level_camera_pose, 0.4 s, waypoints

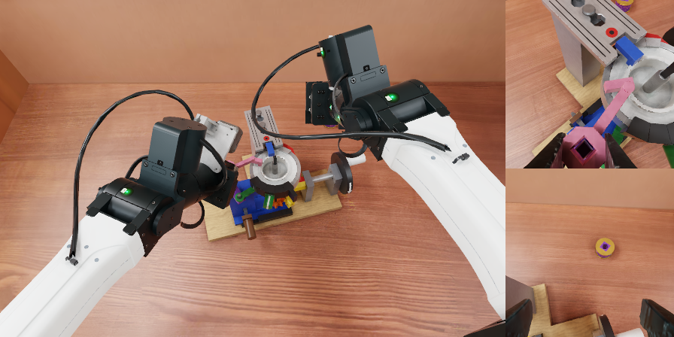R 118 478 409, 1 69 72, 100 0 -2, 70. L -79 534 303, 34 72 61, 88 -1 -48, 23. Camera 754, -5 87 49, 100 6 0
R530620352501569572600500498070 L480634326534572561588499452023

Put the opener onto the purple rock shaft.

L480636326534572561588499452000
